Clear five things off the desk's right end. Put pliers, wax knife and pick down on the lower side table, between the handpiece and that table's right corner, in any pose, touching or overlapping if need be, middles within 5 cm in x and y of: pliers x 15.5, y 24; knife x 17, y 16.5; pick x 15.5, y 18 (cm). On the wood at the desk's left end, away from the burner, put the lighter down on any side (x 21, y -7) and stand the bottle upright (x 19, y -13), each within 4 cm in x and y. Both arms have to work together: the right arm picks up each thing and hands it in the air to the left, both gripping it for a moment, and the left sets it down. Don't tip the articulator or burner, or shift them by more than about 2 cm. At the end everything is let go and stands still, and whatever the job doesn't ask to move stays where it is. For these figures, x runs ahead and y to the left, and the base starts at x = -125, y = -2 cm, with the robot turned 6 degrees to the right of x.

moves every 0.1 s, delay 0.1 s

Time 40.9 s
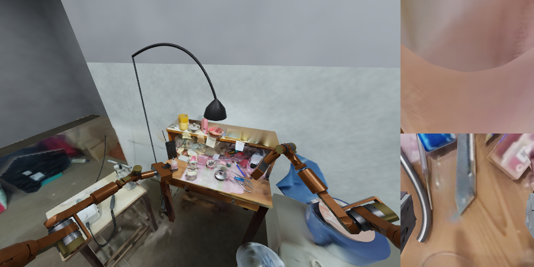C531 R582666395480595524567496574047e636624307 L450678425571535561566499425044e368627306 E500532

L500503500
L500503499
L500503500
L500504500
L500500500
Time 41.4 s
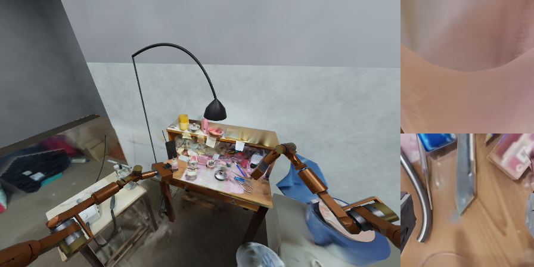C531 R583666395480595524567496574047e636624307 L450678426571534561566499425044e370627306 E500532

L500500500
L500502500
hold
hold
R498513501495500497490 L500500500500500500540
R495525503490500494490 L499500500500500500540
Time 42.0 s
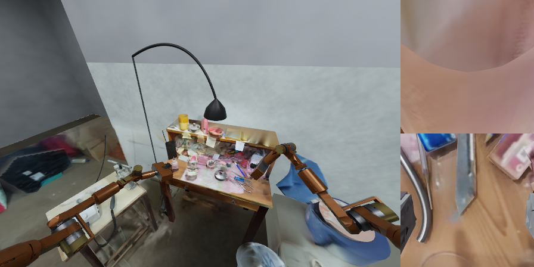C531 R583667395481596522568496574043e635623308 L451678426571534561566499425052e370628306 E500532

R494527504490499493488 L500500500500500500523
R494526504491499493490
R496522503495500496500
R498516501
R499508500 L491495492
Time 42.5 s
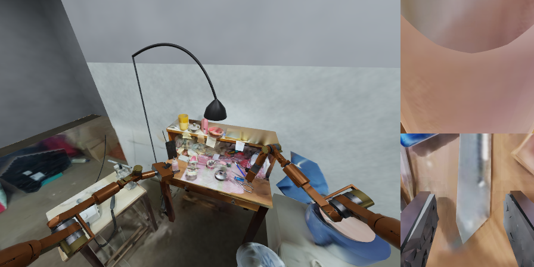C531 R580680396490599508567500574027e626621316 L450678426571534561566499425083e369628306 E500532

R500502500 L482488484
L478488482
L476489483
L477488482
L477488482
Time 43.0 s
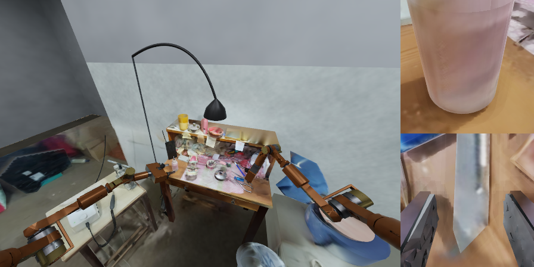C531 R580680397490599509567500574027e625621316 L442672418572534561565498424083e356627300 E500532

L487494490
L496500498
hold
hold
hold
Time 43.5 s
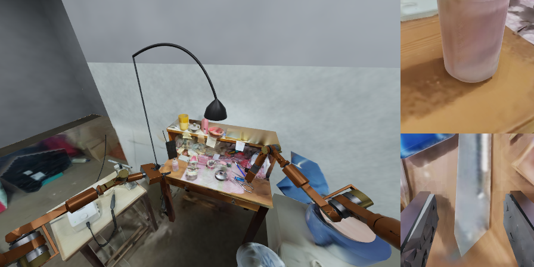C531 R580680397490599509567500574027e625621316 L437670415571534562566498425083e349625296 E500532

R500502500
R500503500
R500503500
R500503500
R500504499
R500504499
R500503500
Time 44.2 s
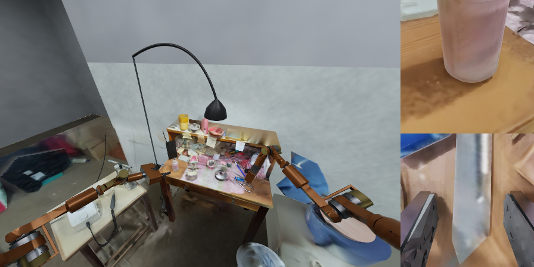C531 R580682397490599509567500574027e625621316 L437670415571534562566498425083e349625296 E500532

R500503500
R500504500
R500500500
R500500500
hold
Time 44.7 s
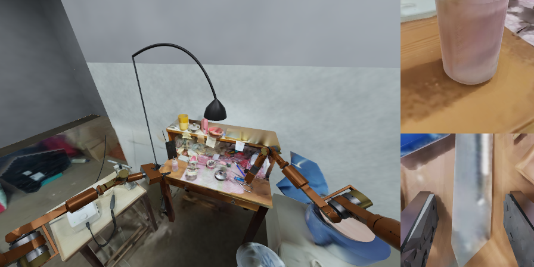C531 R580683397490599509567500574027e625621316 L437670415571534562566499425083e349625296 E500532

R500500500
R500499499
R500498499
hold
R500500500500500500473
R500501500500500500473
R500500500500500500486
R500500500500500500486
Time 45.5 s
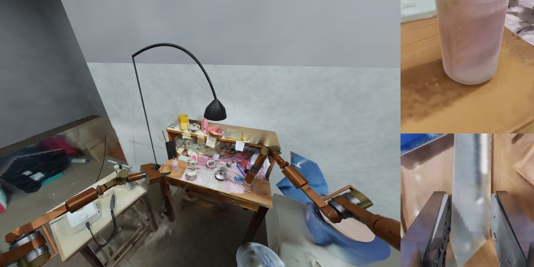C531 R580683397490599509567500574015e625621316 L437670415571534562566499425083e348625296 E500532

R500500500500500500486
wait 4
R501494500 L501498493500503501500
R501488501 L502494486499505503500
R500480497 L504491479499508504500
R501473493 L503489475499510506500
R499471481 L504488475498510506500
R497471469 L505488475499511506500
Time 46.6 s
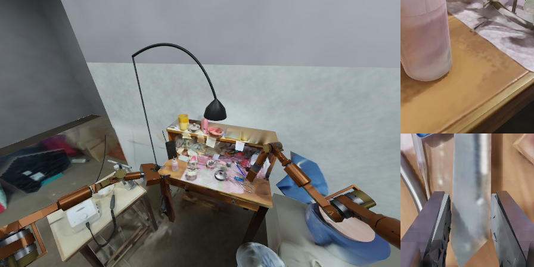C531 R580673394491599509567500575015e627621315 L439666404576541551555500417083e341620297 E500532

R485474464500494500490 L508489478499510506500
R474477461500489500490 L510491480499510506500
R463481465500486500490 L513492481499511505495
R455485469500485500490 L514493483498511505495
R449491478500487500490 L516493485498510506490
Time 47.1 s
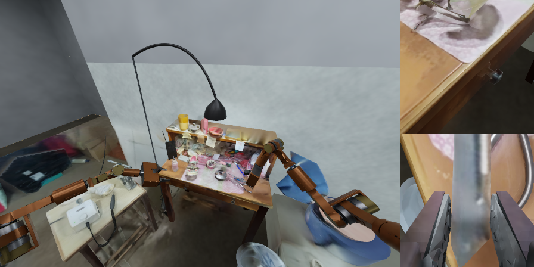C531 R568661374490599507554500584015e626623313 L445661393580550533537503407080e337614301 E500532

R444495487500488500490 L517494485499510506491
R441498495500489500490 L519495486499511505490
R441501500500490500490 L519495487498511505492
R441502502501490500490 L520494488499510506491
R441502503501491500490 L520495488499510506492
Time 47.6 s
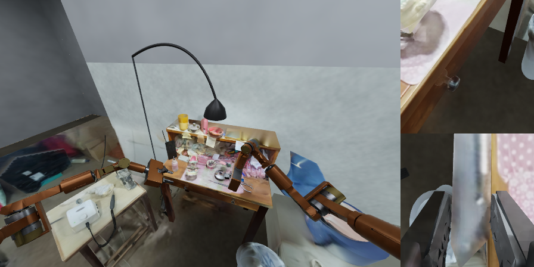C531 R538660369489599504534500594015e606622319 L454658385579560515517503402060e341609311 E500532

R441502504500491500490e450491508 L521496487499511505491
R441502504500491500490e449490506 L521496488499511505493
R440503502500491501490 L521496488498510505491
R441503503500491501490 L521495488498510505492
R453502503500493500490 L517496490499509504494
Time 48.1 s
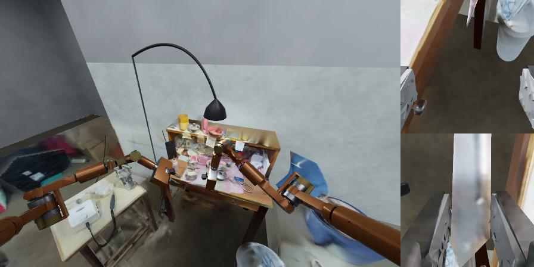C531 R506662371488599502518500598015e581617323 L465656377573568498497501400041e350605320 E500532

R464501501500494500490 L513496493500507503500
R481500500 L507498496500503502500
R495499499 L502500499
hold
hold
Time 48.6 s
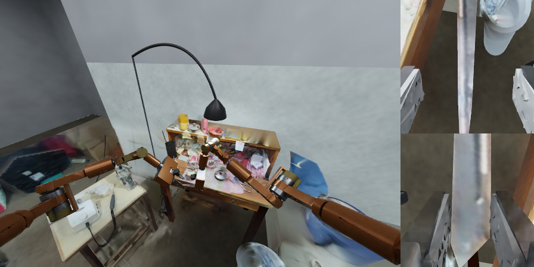C531 R493662372487599502511500599015e570611325 L470655374570570491489499401036e356604325 E500532

hold
L505505500
L510510499
L513512498499500500492
L513512498499500500492
L512511499500501500494
L512511499
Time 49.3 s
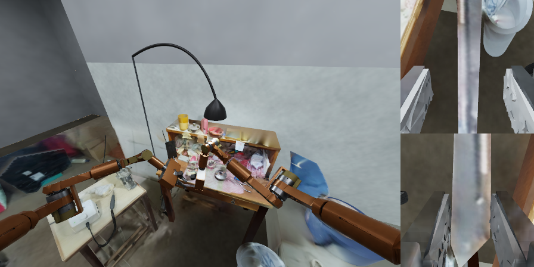C531 R493662372487599502511500599015e570611325 L475660374570571491489499401027e361606325 E500532

L508507499500500500475
L502502499500500500476
L500500500500500500491
L500500500500500500492
L500500500500500500492
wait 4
R500500500500500500516
R500500500500500500516
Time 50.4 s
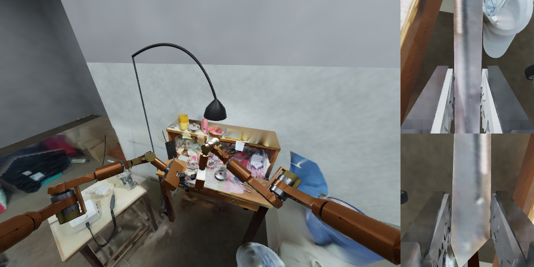C531 R493662372487599502511500599018e570611325 L478662374570571491488499401009e364607326 E500532

R501501500500501500509
hold
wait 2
R501491500
R502483500
R516481502501500501500 L485501498500496500492
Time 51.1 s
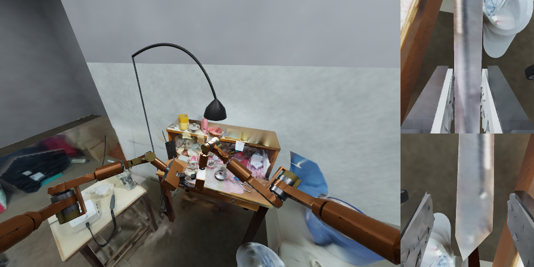C531 R494660372488599502511500599031e572612325 L478662374570571491488499401009e362607324 E500532

R529481504502501503500 L470501496500492501492
R542492508502503504500 L452503494499487501492
R549502509503504505500e542524487 L440503493499483501492
R552505509503504505507e543526482 L434506493499483502492
R552505507503504506507 L435506494500483502492
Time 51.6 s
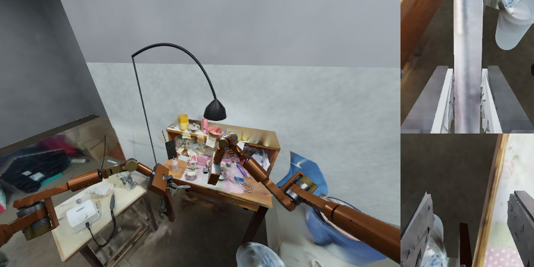C531 R512653376480598507515496599033e588617323 L456663371569572505510498401009e343608312 E500532

R552504508504504506505 L436510499500482502492
R552505508503504505500 L437514503499482502492
R552505508503504505500 L439519508499481502492
R552504508504503505500 L441522513499481502492
R551507511503503506506 L445525518499481502492
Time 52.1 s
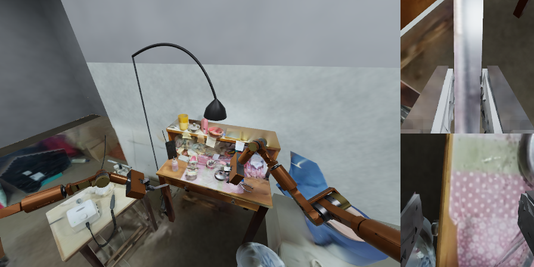C531 R540655380471594515523491597040e611625314 L423670374561574528544498410009e323607291 E500532

R551509513503504506506 L446527522499481502492
R541510514503504505500 L448528523500482501492
R531511513503503504500 L450529525500482501492
R525512515502503504500 L454533523499483501492
R521513517502503504500 L458535522499485501492
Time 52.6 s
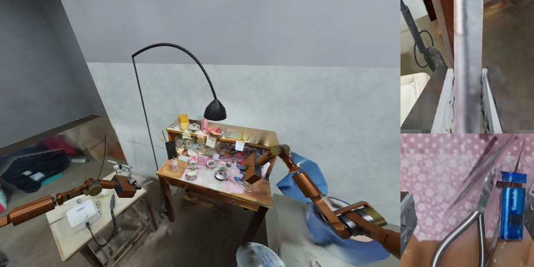C531 R561659388462590523529488595045e628628305 L394685387545576547573499431009e320610281 E500532

R521514519502503504500 L471537517499491501492
R520515519502503504500 L481538512500496501492
R515512515502502503500 L487536508
R512509511502501502500 L492533507
R506504506 L496522505
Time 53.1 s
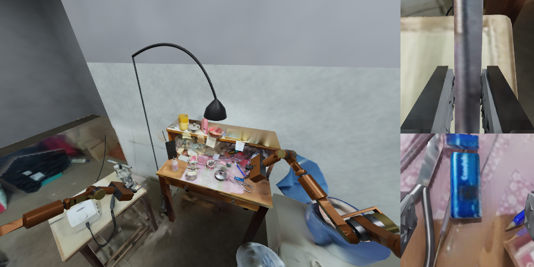C531 R571666397458586529534486593045e632628302 L380705393537577551581500441009e326616282 E500532

L499513502
L500508500
L501506500
L500503500
hold
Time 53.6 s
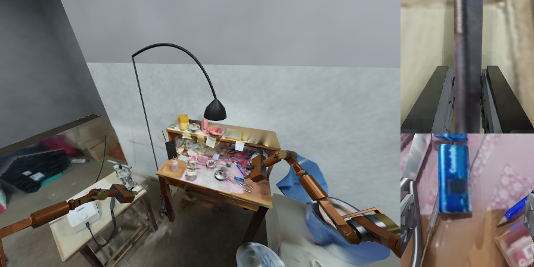C531 R572667398458586529535485593045e632628302 L379711394538577551581500441009e329618284 E500532

hold
hold
R491511503495499502490 L500500500500500500514
R483522506491497504490 L500500500500500500512
R486523505493497503495 L500501500500500500505
R491519503496498501500
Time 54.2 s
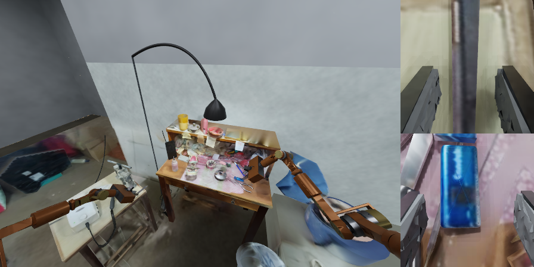C531 R569673400454586522533494594035e629627305 L379711394538577551581499441021e329618284 E500532

R496511501 L499489499
R499503500 L498478497
R500500500 L496475496
L495475496
L496476495
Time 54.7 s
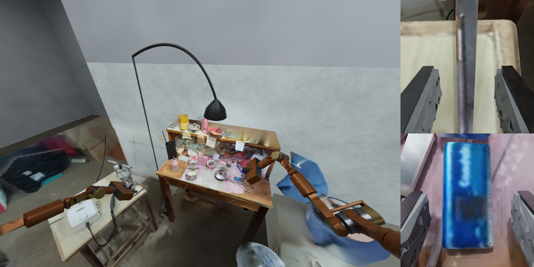C531 R568678399454587518532497595034e627627307 L379702394538577552581499441021e325615282 E500532

L497475496
L497487497
L498497499
hold
hold
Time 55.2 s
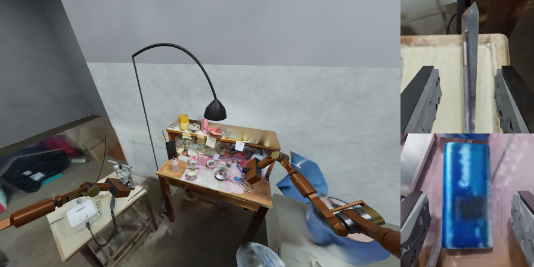C531 R568678399454587518532497595034e627627307 L378694393538576552581500441021e321612280 E500532

hold
R499502500
R498504500
R498505500
R499504500
R499504500
R500505500
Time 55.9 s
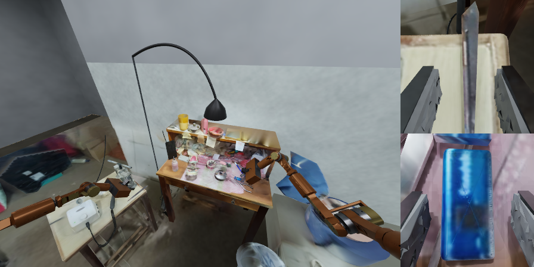C531 R567679400453587518531497595034e626627307 L378694393538576552581500441021e321612280 E500532

R500505500
R500505500
R500505500
R500504500
R500503500
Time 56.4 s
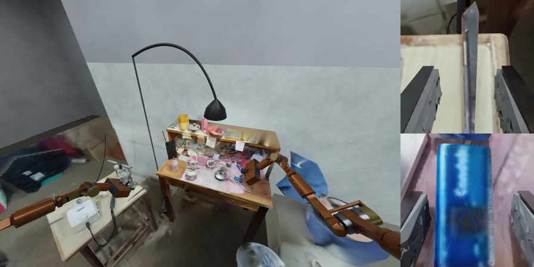C531 R567681400453586518531497595034e625628307 L378694393538576552581500441021e321612280 E500532

R500503500
R500500500
R500500500
hold
hold
R500500500500500500467
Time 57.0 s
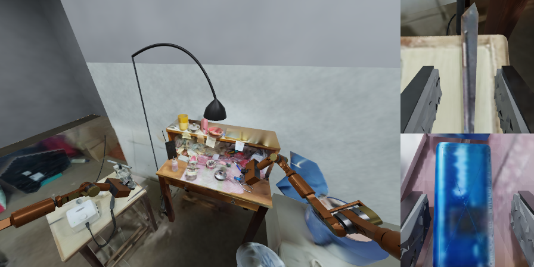C531 R566681400453586518531497595034e625628307 L378694393538576552581500441021e321612280 E500532

R500500500500500500467
R500501500500500500477
R500501500500500500477
R500500500500500500477
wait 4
R500495500
R500490500
R500494500
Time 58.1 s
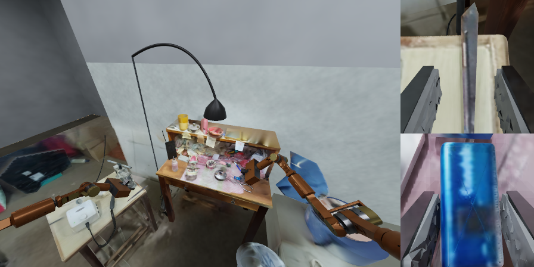C531 R566681400453586519531497595024e625628307 L378694393538576552581500441021e321612280 E500532

hold
hold
hold
R500494500 L506490500500506499500
R499488499 L510480501500511499500
R496476488 L516467503501515499500
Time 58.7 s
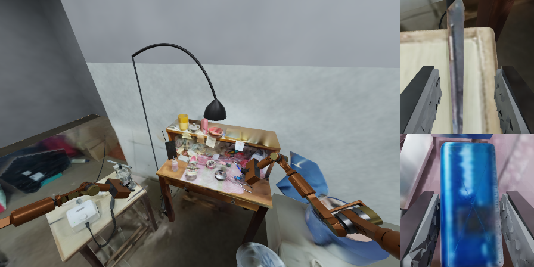C531 R566679400453587518531497595024e626628307 L379693391541577548577499436021e320610281 E500532

R492466477 L522458502501520498500
R484466473 L533460499501520498500
R477469471500498500490 L543465496501519498500
R462478473500496500490 L549473493500517498505
R450487475500495500490 L553480492500515498505
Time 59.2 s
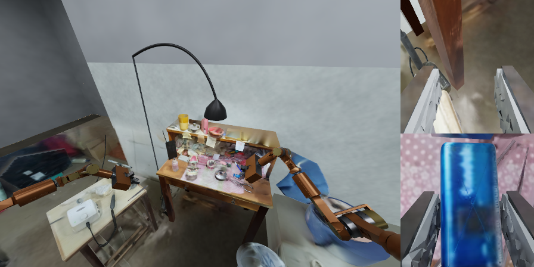C531 R557661388453586518530496595024e626629305 L396673391558575532550498413023e320604292 E500532

R444492478499495500490 L555484490501514499506
R443493481499495500490 L555486489501512499505
R442496485500495500490 L556487489501512499505
R440499488500495501490 L556488488500513499500
R439502491499495501490 L556487488500513498505
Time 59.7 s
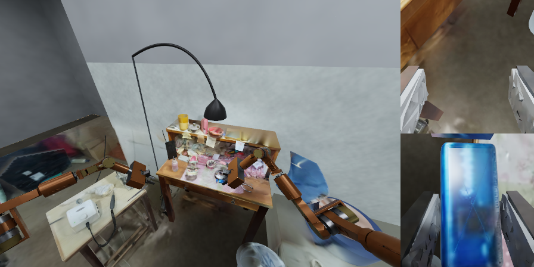C531 R527658376452587512521498598024e609631307 L426665385566573516527498404033e331607303 E500532

R439504492499495500490 L556487489501512498500
R439504494500495500490 L556487489501512499505
R440504495500495501490 L556487488501513499500
R451503495499496501490 L556487488501513499505
R463502496499497500490 L556487488500512499500
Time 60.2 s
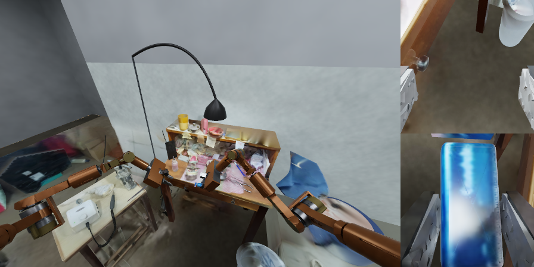C531 R496661373450586506513500599024e589628311 L456659378570571501503498400043e348610315 E500532

R481501499 L545489491500510499500
R495499500 L534492493501508499500
L518496496501504499500
L505499499
hold
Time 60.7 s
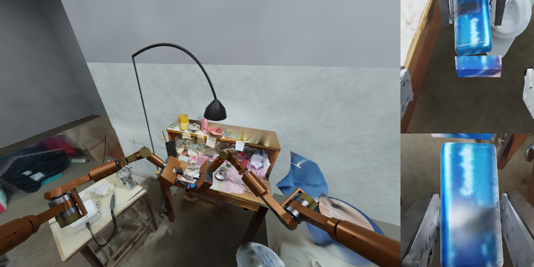C531 R488661372450586505511501599024e582626313 L475654374571570491488499401045e362610323 E500532

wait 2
L506508499
L513516497
L516518495499499501500
L516518495
L509511497500500500460
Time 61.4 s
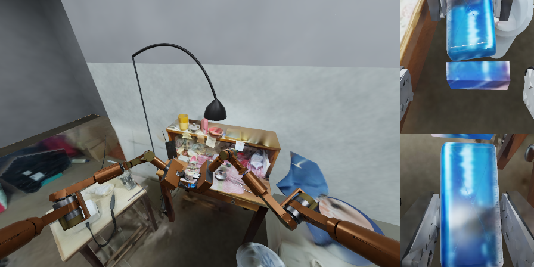C531 R488661372450586505511501599024e582626313 L479660373570571492489499401045e366612322 E500532

L503503499500500500460
L500500500500500500475
L500500500500500500475
L500500500500500500475
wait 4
R500500500500500500519
R500500500500500500519
R500500500500500500512
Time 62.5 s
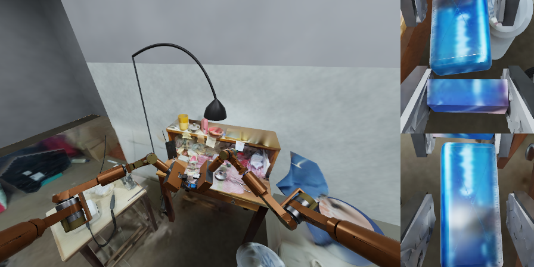C531 R489661372450586505511501599036e582626313 L481663372570571491489498401026e368614322 E500532

hold
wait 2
R504493499
R509485499
R524483502500502499500 L486501505500494500490
R537485505500505498500 L473501509500489500490
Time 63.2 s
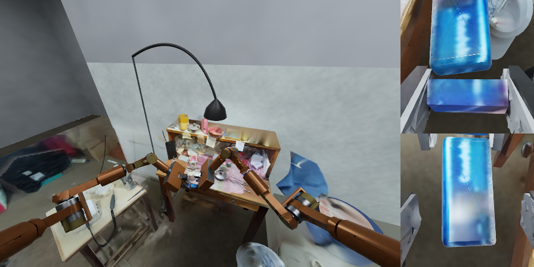C531 R492657372450587506511500599042e585626313 L480663373570571493491498400026e366614320 E500532

R546493508499507497500 L456502514500483501490
R552501510499508496500 L444503518500478501490
R554504511499509496500 L440503518500478501490
R554504511499509496500 L440504518499478501490
R554503511498509496500 L443504519500478501490
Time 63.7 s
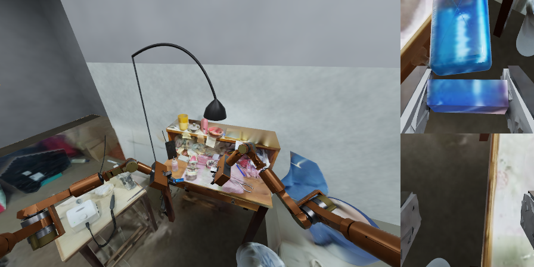C531 R517654377456589511525500597042e599627313 L454663382567572518527498404026e348616308 E500532

R554503510498509496500 L445505520500478501490
R553504512499509496500 L453506523500478501490
R553506514499509496500 L460508527500478501490
R545507515499508496500 L474510528500481500490
R537508516499508496500 L485511529500484500490
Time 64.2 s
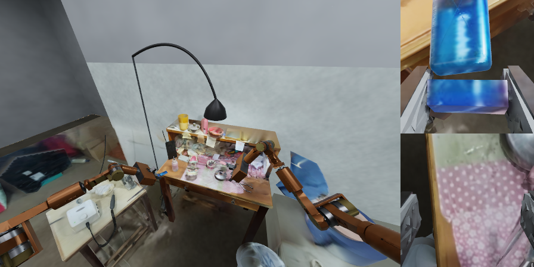C531 R545656384465593515541500591042e614627312 L428666395553573544565499424026e340619297 E500532

R530510517499507497500 L497513533500486501490
R525511518499506497500 L506515536500486501490
R522512520499506497500 L511515537500487500490
R521512521499506498500 L513515537500488500490
R517509517499504498500 L511513527500491500490
